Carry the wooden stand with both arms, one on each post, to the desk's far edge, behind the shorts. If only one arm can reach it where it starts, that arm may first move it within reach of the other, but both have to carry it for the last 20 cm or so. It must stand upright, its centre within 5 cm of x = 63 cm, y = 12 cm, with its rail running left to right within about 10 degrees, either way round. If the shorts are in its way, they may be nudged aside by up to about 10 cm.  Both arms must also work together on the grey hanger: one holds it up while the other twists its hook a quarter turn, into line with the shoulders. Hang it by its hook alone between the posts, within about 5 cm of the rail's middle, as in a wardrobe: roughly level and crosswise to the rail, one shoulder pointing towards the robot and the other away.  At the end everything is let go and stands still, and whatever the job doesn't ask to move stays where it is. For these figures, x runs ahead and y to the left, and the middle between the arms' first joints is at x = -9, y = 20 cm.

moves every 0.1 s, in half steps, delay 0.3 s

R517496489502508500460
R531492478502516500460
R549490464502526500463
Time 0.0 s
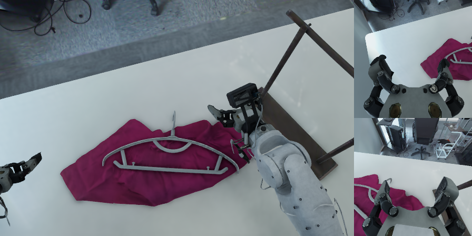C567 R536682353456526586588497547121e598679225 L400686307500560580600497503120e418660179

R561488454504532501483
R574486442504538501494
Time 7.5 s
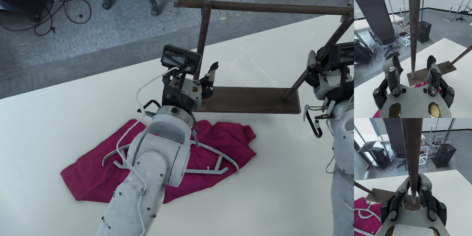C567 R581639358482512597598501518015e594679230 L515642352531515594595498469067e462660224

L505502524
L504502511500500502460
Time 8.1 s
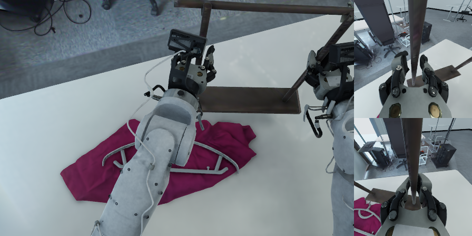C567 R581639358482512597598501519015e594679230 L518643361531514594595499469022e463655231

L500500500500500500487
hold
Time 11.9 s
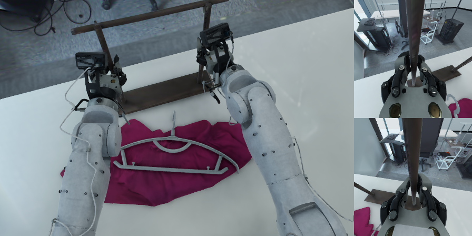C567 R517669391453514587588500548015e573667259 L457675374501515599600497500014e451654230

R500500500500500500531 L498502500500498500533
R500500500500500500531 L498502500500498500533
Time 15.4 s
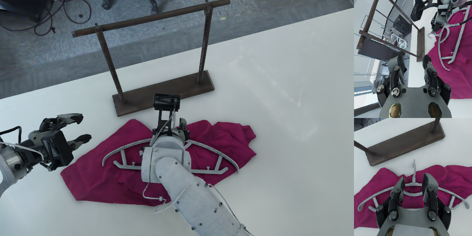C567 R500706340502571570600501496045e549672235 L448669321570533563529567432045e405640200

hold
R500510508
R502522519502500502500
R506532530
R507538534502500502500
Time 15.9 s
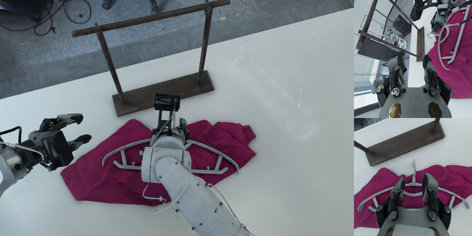C567 R500707340502571570600501496045e549672235 L448669321570533563529567432045e405640200

R505536534502500502485
R506532530502500502485
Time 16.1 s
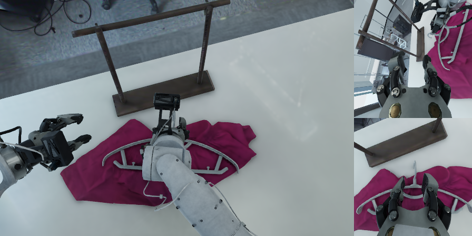C567 R500709342501571571600502496045e549672236 L448669321570533563529567432045e405640200

R504524521502500502490
R503518515
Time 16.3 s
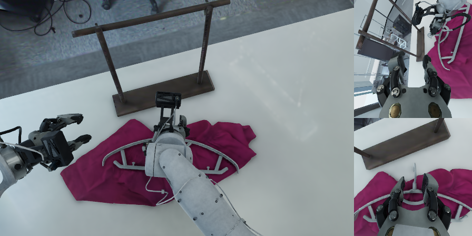C567 R500713345500570571600504496042e549671238 L448669321570533563529567432045e405640200

R500508508500500500469
R499500504500498500470e507500508
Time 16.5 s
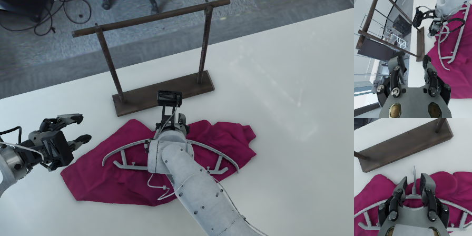C567 R501716348500570571600504496031e549670239 L448669321570533563529567432045e405640200

R500498502502498500482e507502506
R502498502502500500495
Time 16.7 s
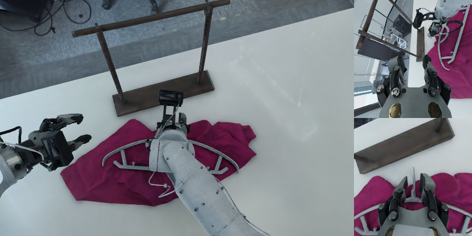C567 R501718349500570571600505496024e549670240 L448669321570533563529567432045e405640200

R502498502500500500495
R500498500500500500495
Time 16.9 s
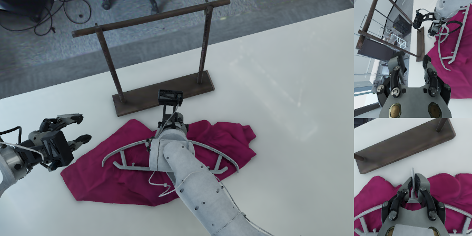C567 R501718349499570571600505497006e549670240 L448669321570533563529567432045e405640200

hold
hold
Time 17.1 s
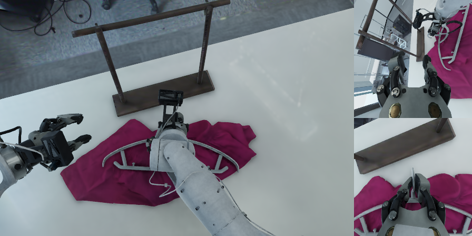C567 R501718350499570572600505497006e549670241 L448669321570533563529567432045e405640200

hold
hold
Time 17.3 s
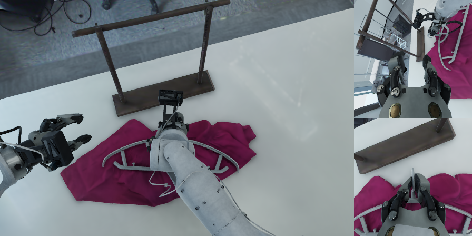C567 R501718350499570571600505497006e550670240 L448669321570533563529567432045e405640200

R501478496504502499495
R504456493508502500495
R503430488515500499495 L519504506
R507414485517502498495 L536510512
R521396486527502498495 L566514516
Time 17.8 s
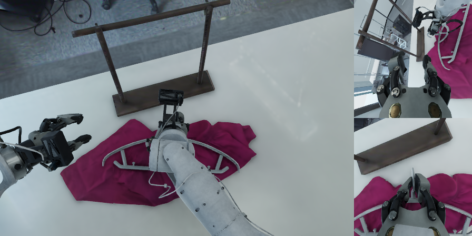C567 R501715349500568573600504496006e550671240 L448669321570533563529567432045e405640200

R538384494535504497495 L582520520
R563398503542506497495 L603526524
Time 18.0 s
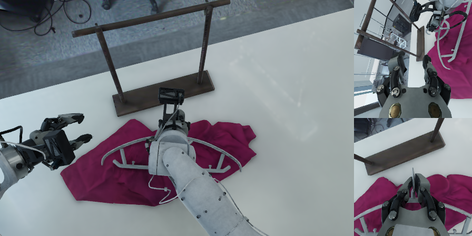C567 R502707348501564577600504495006e551672237 L450670322570534563529567432045e406640201

R577410513548506496495 L612528530
R589422515548506494495e540522449 L616528529
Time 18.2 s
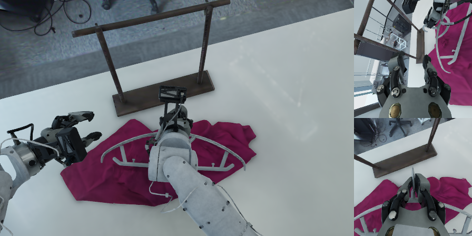C567 R505695347503555583600503495006e554674235 L456672324569534563529567432045e408642203

R585426514544506493495e529516449 L611528528
R577440511538508496495 L593526524
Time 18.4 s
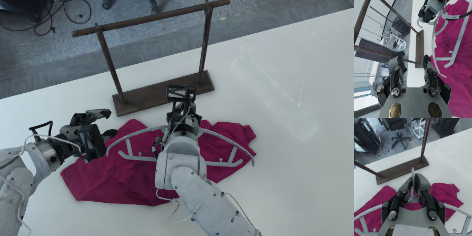C567 R512683348505541591600503493006e559676232 L466674327569534563529567432045e412645206

R565448512533506497495 L579522521
R549464509523504497495 L555516518
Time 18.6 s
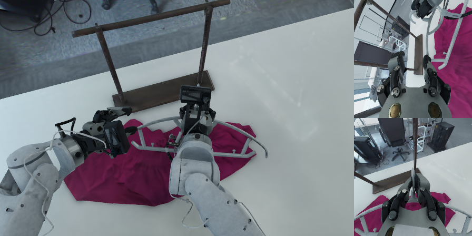C567 R520674349507523597600502492006e563679227 L478677330570534563529567432045e417648210

R537472508517504498495e494502478 L544510514
R518486504509502498495e484500480 L521504509
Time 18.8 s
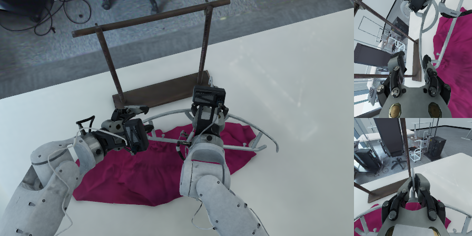C567 R527667350510510599599502490006e566680225 L487680332570534563529567432045e421651214

R506502499 L508500502
hold
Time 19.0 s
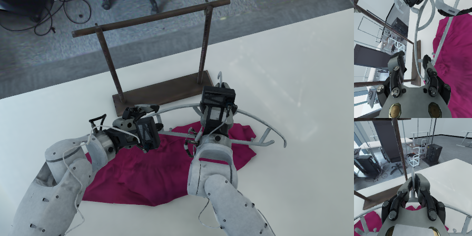C567 R532663351511501599599502489006e568680224 L492681334570534563529567431045e424652216

hold
hold
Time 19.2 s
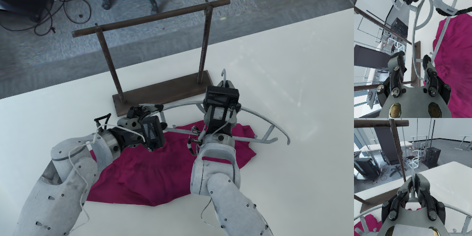C567 R533661351512499599599502488006e567680222 L494682334571534562529567431045e426652217

L510504510
L522510519
L537514527
L542514532502500500500
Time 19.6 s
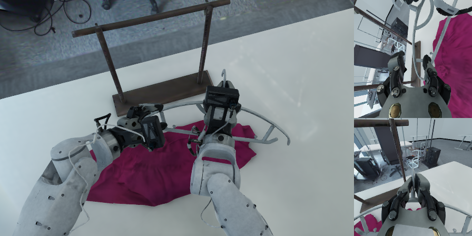C567 R533662351512499599599502488006e567680222 L494682335570534563529567432045e426652217

L540514531502500498485
L535514526500500498485
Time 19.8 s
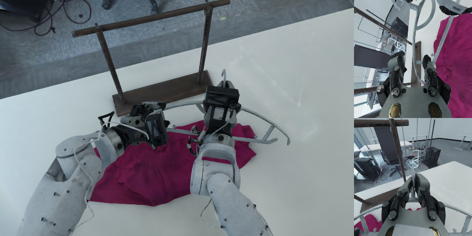C567 R533662351512499599599502488006e567680222 L496683337570534563529567432045e428652219

L526512520500500500491
L521506515
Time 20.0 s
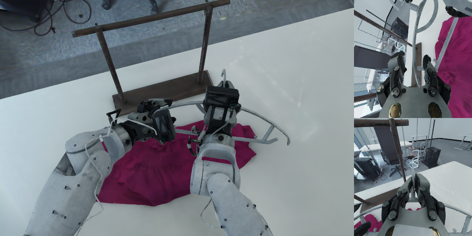C567 R533662351512499599599502488006e567680222 L500685340570533563529567432042e432652222

L510502508500500500469
L505500503500500500469
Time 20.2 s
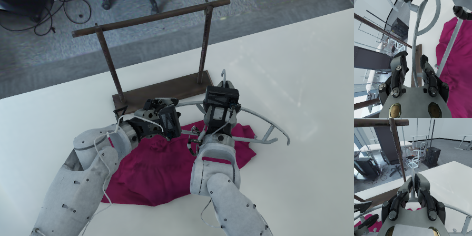C567 R533662351512499599599502488006e567680222 L504686343570533563530567432031e435652225

L502500500500500500482
L502500500500500500492
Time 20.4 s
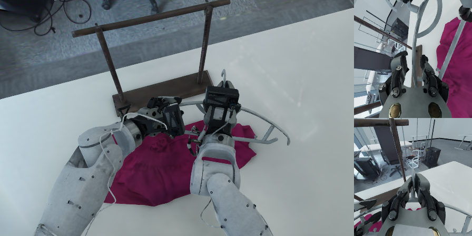C567 R533662351512499599599502488006e567680222 L505687344570533563530567432025e437651226

L502500500500500500492
L502500500500500500492
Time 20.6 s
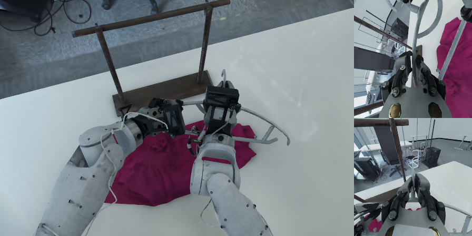C567 R533662351512499599599502488006e567680222 L505687344570533563530567432009e437651227

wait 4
R500500500500500500514
R500500500500500500512
R500500500500500500509
hold
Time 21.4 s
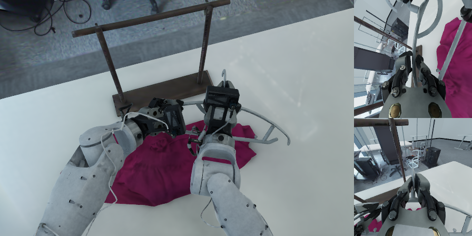C567 R534662351512499599599502488006e567680222 L506687344570533563530567432009e438651227

hold
hold
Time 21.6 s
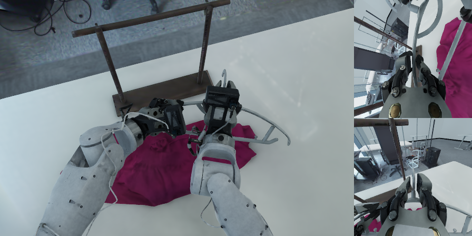C567 R534662351512499599599502488016e567680222 L506687344570533563530567432009e438651227

hold
R500498498487500501500
R500498498477498503500
R498486498470498506500
R500488498464500505500
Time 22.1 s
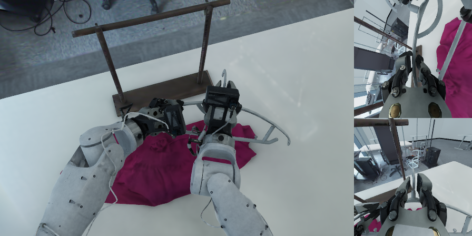C567 R534663351512502599599501488016e567680222 L506687344570533563530567432009e438651227

R502484498464500506500
R502482498466500507500
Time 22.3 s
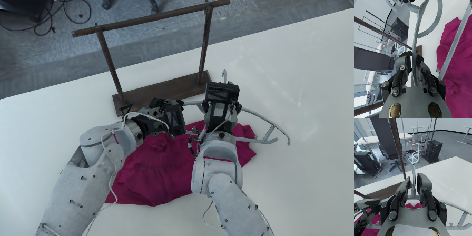C567 R533664351511512599599501489016e565680223 L506687344570533563530567432009e438651227

R502482500474502505500
R502486502481502504500e493488541
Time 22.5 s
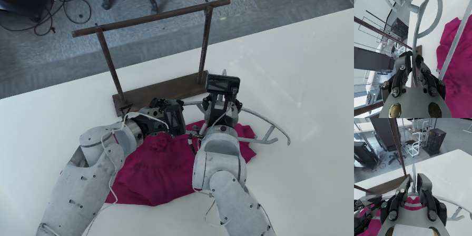C567 R533664350511527596599500489016e563679226 L506687344570533563530567432009e438651227

R502492502489500502483e506494530
R503492505500500500483
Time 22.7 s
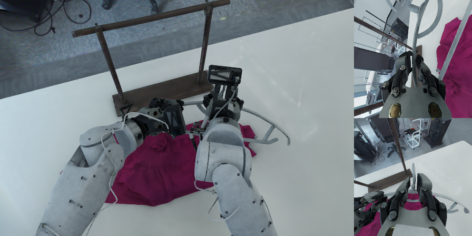C567 R533664350510538592599500489016e560677229 L506687344570533563530567432009e438651227

R500498500502500500493
R500498500500500500495
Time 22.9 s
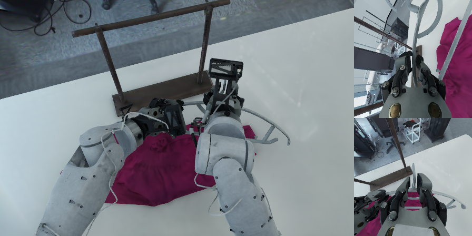C567 R533663350510544589599501488012e559676233 L506687344570533563530567432009e438651227

R500498500500500500495
R500498500500500500495
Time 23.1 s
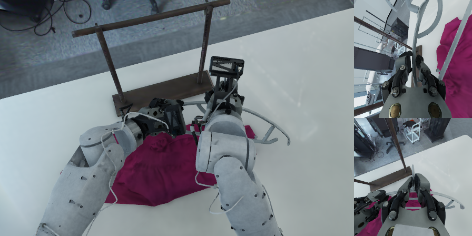C567 R534663351510544589599501488006e559676234 L506687344570533563530567432009e438651227

R500498500501492506495
R502500500501486513495
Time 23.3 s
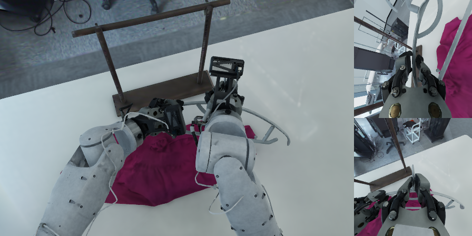C567 R534663351510544589599501488006e559676234 L506687344570533563530568432009e438651227

R506500499504480519495
R506500499503476523495
R511500498502472527495
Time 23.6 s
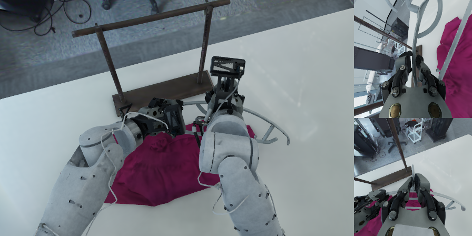C567 R533663351505544589600504492006e561677233 L505687344570533564530568432009e437651227

R510500500504468529495
R510502500505468532495
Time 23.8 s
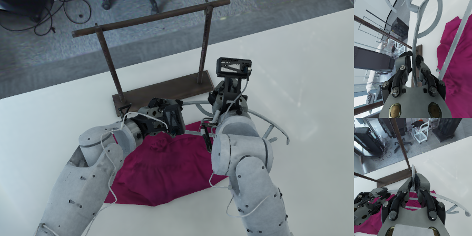C567 R533663351495543590599511501006e564678232 L505687344570533564530568433009e437651227

R512502501503468531495
R512504501503466531495e538504496 L504498499
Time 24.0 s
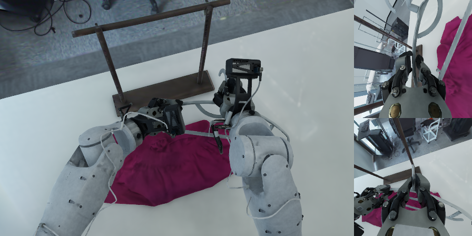C567 R534663351480541589597522512006e568679230 L505687345570533564530568433009e437651227

R512504503504466529495 L504500499
R511508505504468529495 L504500499
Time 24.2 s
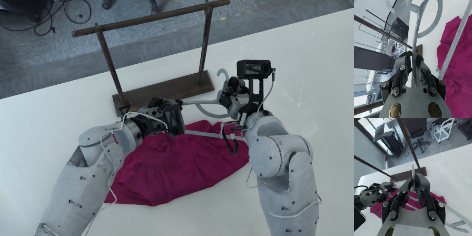C567 R534663351464536586591532524006e572680228 L505687345570533564530568433009e437651227

R509508506501468531495 L502500498
R509510506501468531495
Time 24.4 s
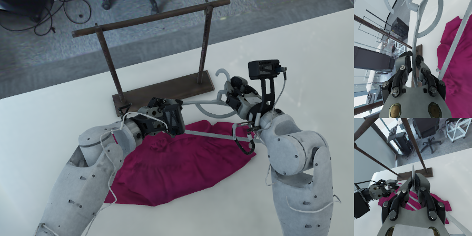C567 R534663351449530581583542537006e575680228 L505687345570533564530568433009e437651227

R509508506501468531495
R507508508503466531495
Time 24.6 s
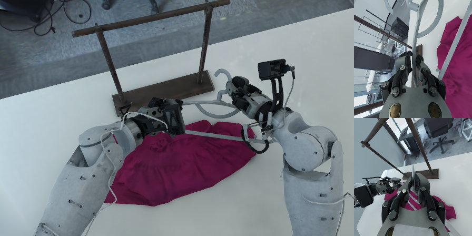C567 R534663352437522574573550547006e578680229 L505687345570533564530568433009e437651227

R504508509504466529495
R504508509502466529495
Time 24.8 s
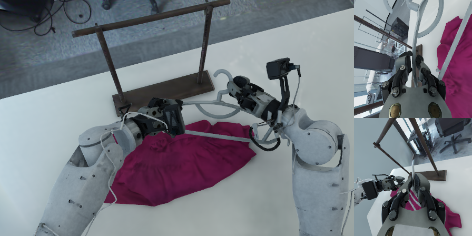C567 R535663352426513566560557556006e581680232 L505687345570533564530568433009e437651227

R502508509502466529495
R502510509500470527495
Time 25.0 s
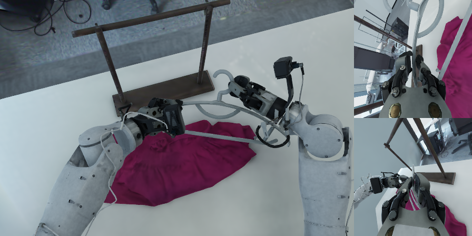C567 R535664352417503556545562564006e584678236 L505687345570533564530568432009e437651227

R500508510499474522495
R498506508501480516495
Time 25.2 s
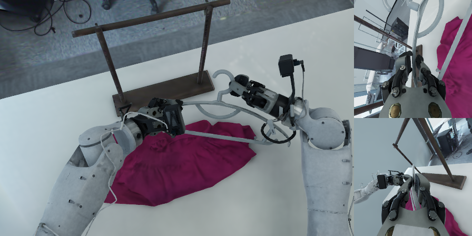C567 R535664352411492545529565570006e586676242 L505687344570533564530568432009e437651227

R498506508499486512495e523470544
R499504504499492506495e522482523
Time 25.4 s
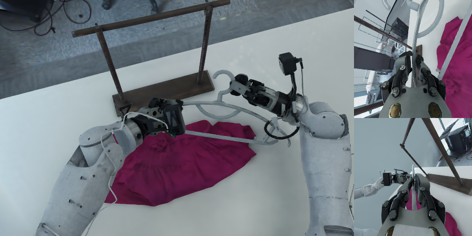C567 R535664353408483535515566573006e587673249 L505687344570533564530568432009e437651227

R498506502
hold
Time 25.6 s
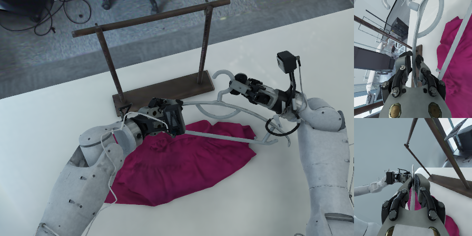C567 R535665353407477528506567574006e589670254 L505687344570533564530568433009e438651227

hold
hold
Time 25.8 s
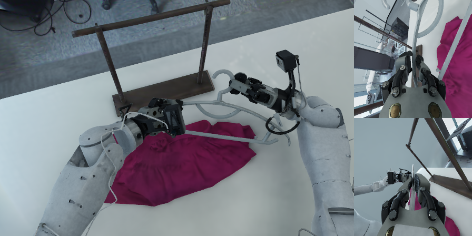C567 R535665353407476527503567574006e591669256 L505687344570533564530568432009e438651227

L500500498500500500528
L500500498500500500528
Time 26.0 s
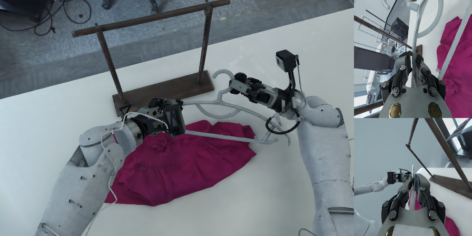C567 R535665354407476526503567574006e591668256 L505687344570533564530568432009e438651227

L500500500500500500522
L495504503500500500505
L495504503
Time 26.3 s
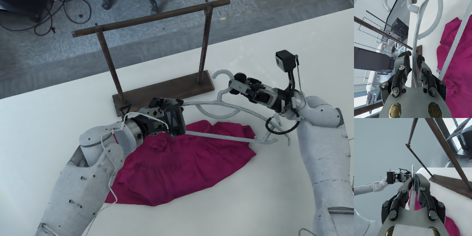C567 R535665353407476526504567574006e591668256 L506686344570533563529568433023e437651227

L495504503
L498500502
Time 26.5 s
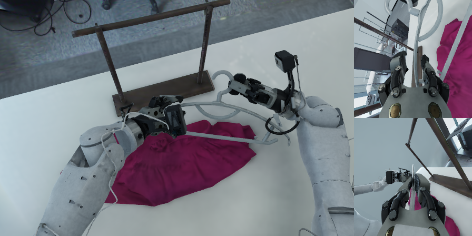C567 R534665353406476526504567574006e591668256 L506686344571532563529568432036e438651227

L484494488
L471486475
